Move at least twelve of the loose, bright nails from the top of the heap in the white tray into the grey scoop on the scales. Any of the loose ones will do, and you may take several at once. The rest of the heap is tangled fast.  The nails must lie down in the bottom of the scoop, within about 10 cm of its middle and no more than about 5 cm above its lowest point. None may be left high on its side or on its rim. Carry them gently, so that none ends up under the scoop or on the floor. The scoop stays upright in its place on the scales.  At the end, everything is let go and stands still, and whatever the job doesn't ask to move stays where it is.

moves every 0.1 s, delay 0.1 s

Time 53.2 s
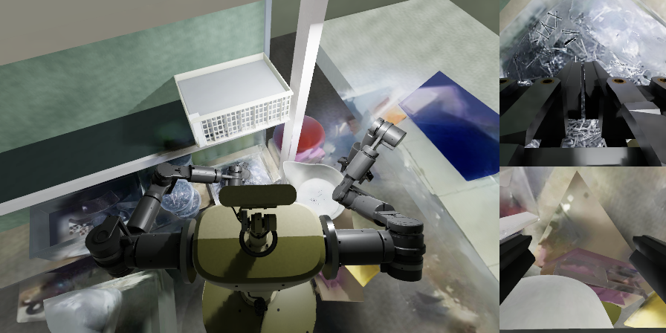C560 R609782397502600493574494433079e585745360 L490823424506590544592512464002e422717369

L524454483511503502498
L525450487502503500498
L526450488495505500498
L526448491490505498498
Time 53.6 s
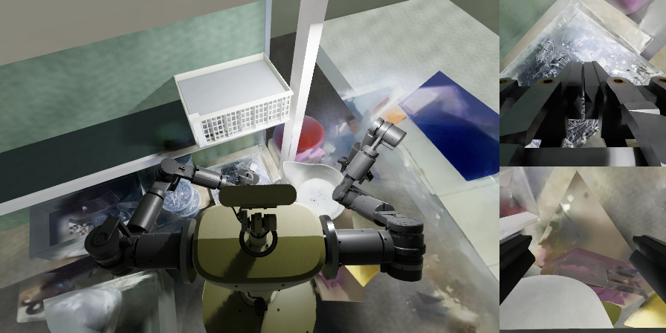C560 R609782397502600493574494433079e585745360 L500805418506585552590518461002e427710370

L527449493486506496498e502470504
L529450493484507495498
L530451492484508494498
L533453489486508491498
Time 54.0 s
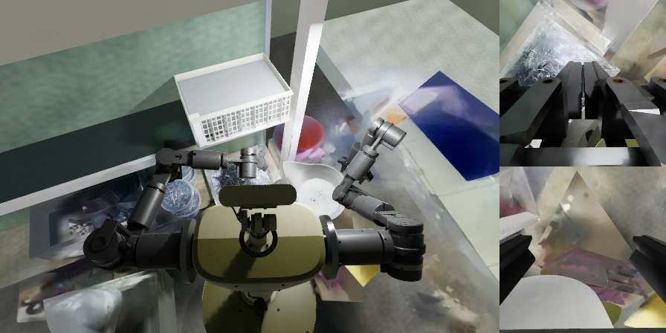C560 R609782397502600493574494433079e585745360 L511784415515593533586504449002e428698371

L534454487489507490498
L536457483494507489498
L539459481497507487498
L540462480501507485498
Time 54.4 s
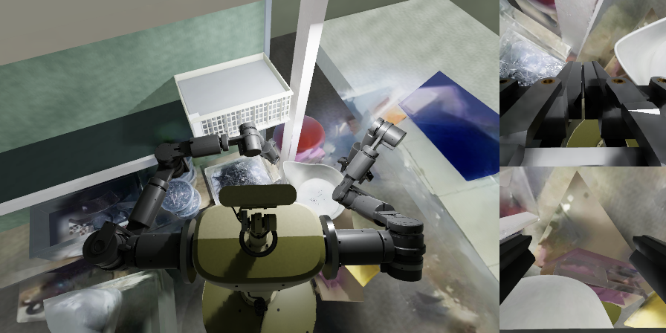C560 R609782397502600493574494433079e585745360 L526765409533593518579484440002e430691371

L541464479504507484498e487492504
L536469480505506485498e489492503
L530474484505504487498
L522482488504503491498
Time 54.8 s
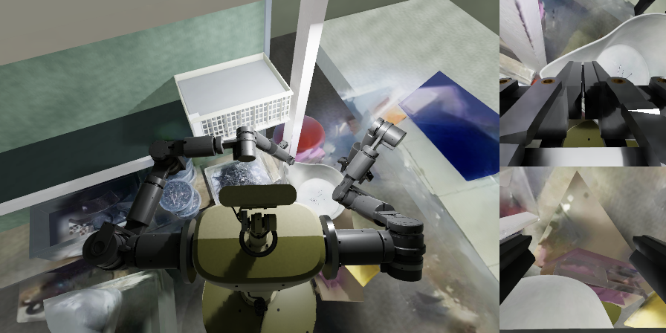C560 R609782397502600493574494433079e585745360 L543750400554582519567471432002e427689372

L516487492503502494498
L508493496502501497498
L502498499
hold
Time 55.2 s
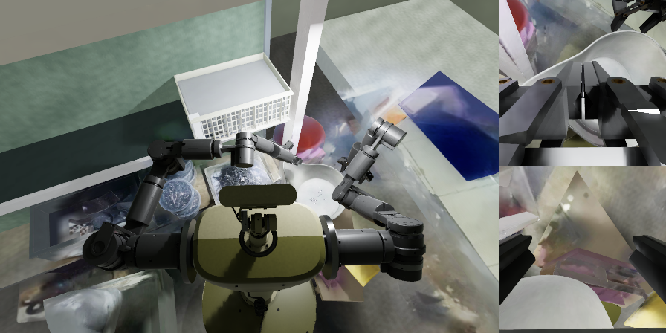C560 R609782397502600493574494433079e585745360 L548745397560577521564470429002e426689372

hold
L503506499501502499498e500506500
L511520497504507499498e502519499
L520538492507514498498e507536497
L528552483510519497498e509549493
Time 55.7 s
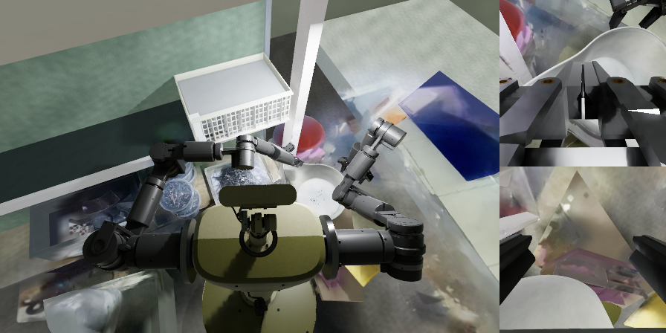C560 R609782397502600493574494433079e585745360 L551751397563575520557472423002e426695372

L533559472513522495498e511557487
L535560460515524494498e511559482
L533556452514523494498e512556478
L529545449513521494498e511548476
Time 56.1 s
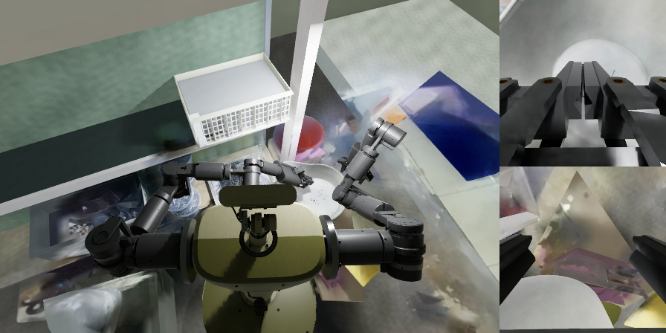C560 R609782397502600493574494433079e585745360 L565775384573568512526488404002e430716367

L523532455511516494498e508536479
L514518470506510496498e505522486
L505507487502504499498e502509494
L501501498
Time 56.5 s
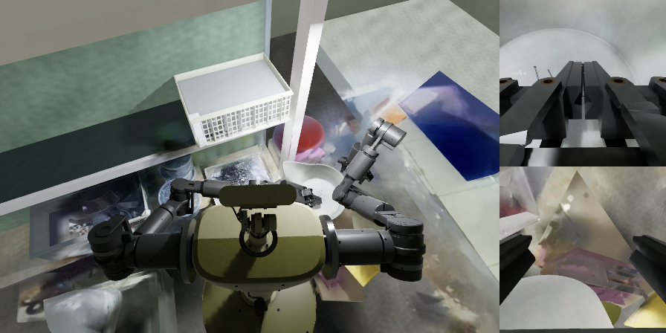C560 R609782397502600493574494433079e585745360 L573786369578562505505501400002e434730359

hold
hold
hold
L499500500500500500540
L499499500500500500540
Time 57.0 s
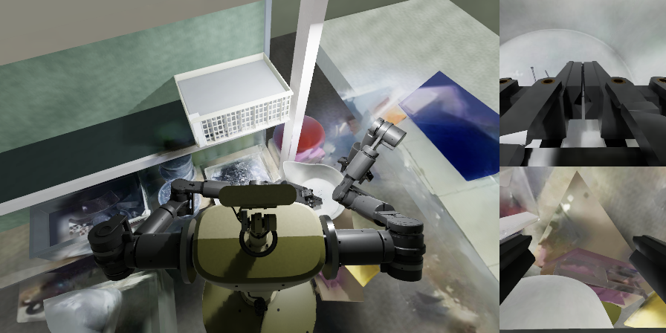C560 R609782397502600493574494433079e585745360 L573786369579562505505501400005e434730359

L499499500500500500540
L500500500500500500521
L500500500500500500507
hold
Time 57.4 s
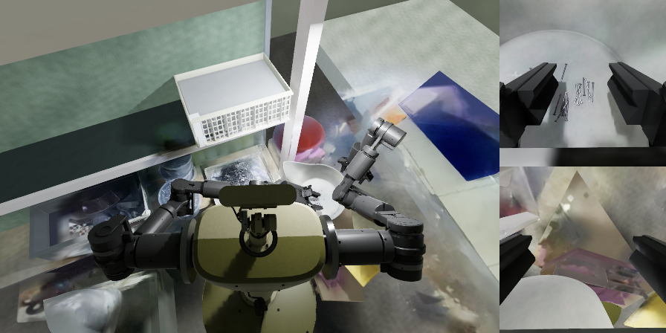C560 R609782397502600493574494433079e585745360 L573786368579562504505501400048e434730359

hold
hold
hold
L487486506496494503500
L474472512492488507500
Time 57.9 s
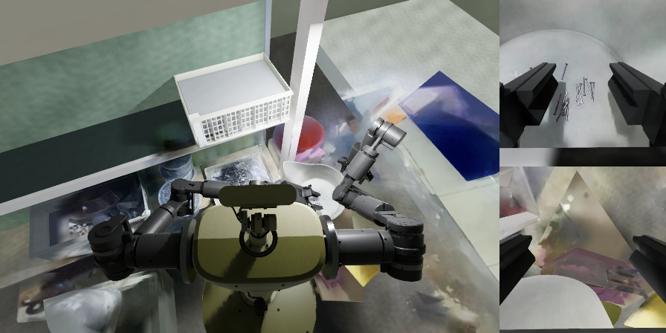C560 R609782397502600493574494433079e585745360 L572785368578562505507499400048e433729360

L469466514492487509500
L469467514493487509500
L468468511493487508500
L466468508492486508500e493464516
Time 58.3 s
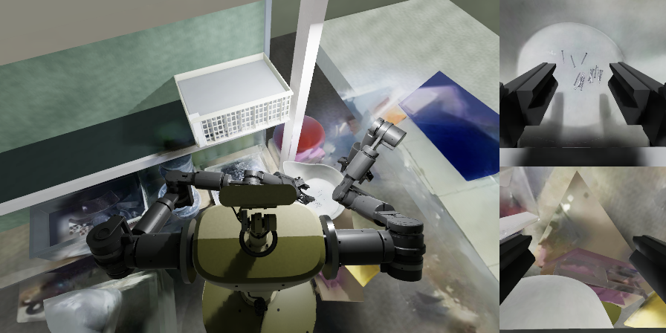C560 R609782397502600493574494433079e585745360 L560772373568572511527488404048e430721365

L464469506491486509500e493460515
L462469505492487509500
L462471502492487508500
L461471501492487508500
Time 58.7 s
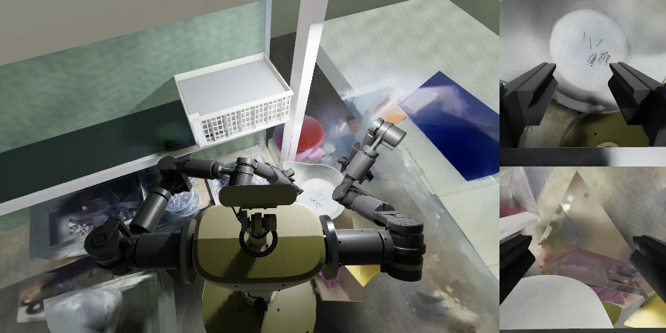C560 R609782397502600493574494433079e585745360 L544759375556582513549480415048e427708370

L478483501496493505500e495474505
L494495501e498485502
hold
hold
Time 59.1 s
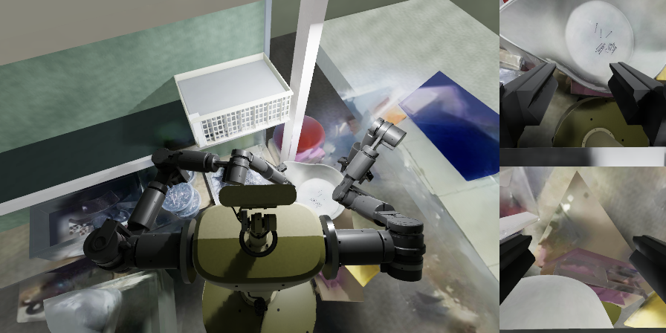C560 R609782397502600493574494433079e585745360 L537754376550585514557479421048e425700372

hold
hold
hold
hold
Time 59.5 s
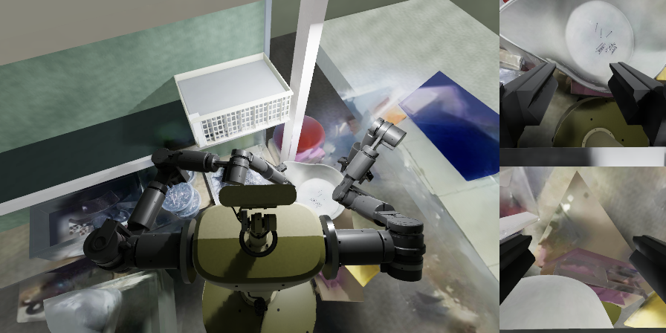C560 R609782397502600493574494433079e585745360 L537754376550585514557479421048e425700372

hold
hold
hold
hold
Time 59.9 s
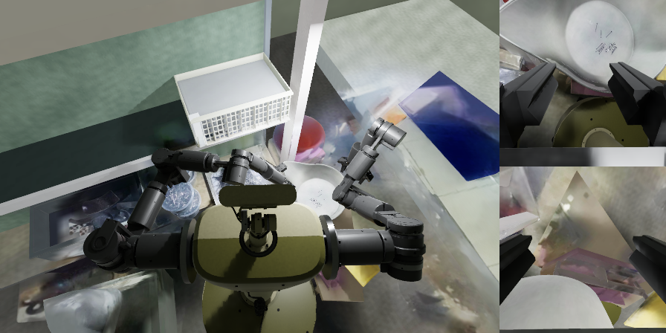C560 R609782397502600493574494433079e585745360 L537754376550585514557479421048e425700372

hold
hold
hold
hold
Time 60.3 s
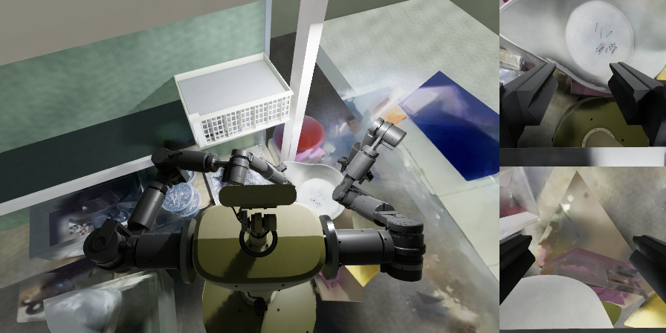C560 R609782397502600493574494433079e585745360 L537754376550585514557479421048e425700372

done
